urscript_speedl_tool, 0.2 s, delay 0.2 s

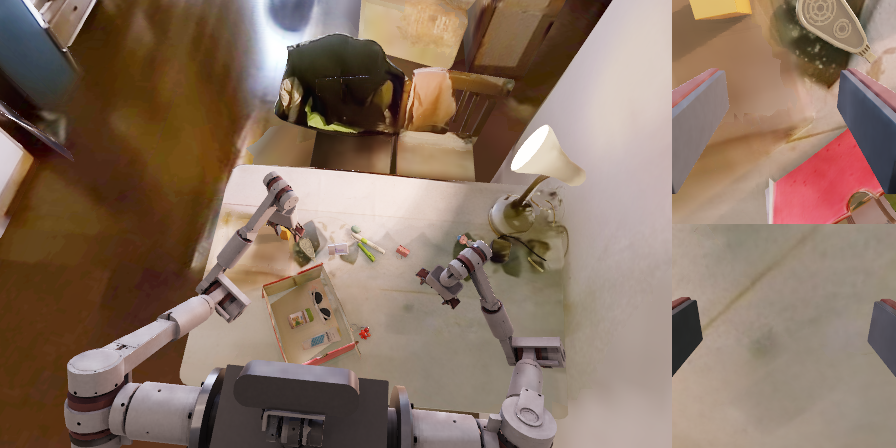R 310 1143 351, 7 99 14, 70 5 -71, 77. L -140 1124 530, 2 100 0, 93 -2 -37, 55. Camera 1262, 1 89 45, 100 -1 0

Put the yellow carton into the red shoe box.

speedl(in_tool([0.000, 0.000, 0.000, 0.00, 0.00, 0.00]), a=5) # right
rq_move(0) # right
speedl(in_tool([0.095, -0.050, 0.049, 0.00, -0.04, -0.36]), a=5) # left
rq_move(71) # left
